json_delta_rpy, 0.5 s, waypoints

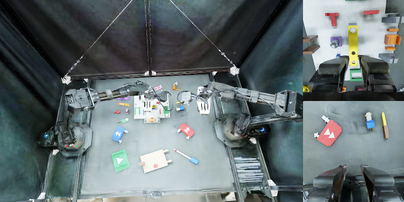R 97 -264 152, 0 0 -100, 99 -13 -1, 26. L 173 26 57, 0 -6 -100, -100 5 0, 15. Camera -269 8 1036, 44 -1 -90, -5 -100 -2

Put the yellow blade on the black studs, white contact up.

{"right": {"position": {"x": 0.0, "y": 0.3, "z": 0.1}, "grip": 0.40}, "left": {"position": {"x": -1.3, "y": -0.2, "z": -3.2}, "rotation": {"roll": -0.9, "pitch": -0.2, "yaw": 0.4}, "grip": 0.14}}
